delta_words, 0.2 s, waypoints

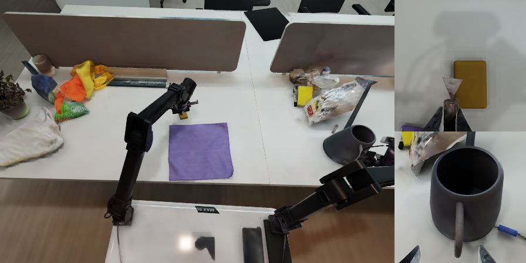R 689 727 359, 17 62 77, 97 1 -22, 46. L -69 853 661, -12 91 39, 96 1 27, 11. Camera 926, 2 85 53, 100 -2 0

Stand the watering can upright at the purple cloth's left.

R right 3 up 2 near 1 tipaway 0 L right 10 down 5 cw 1 tipleft 1 close 11
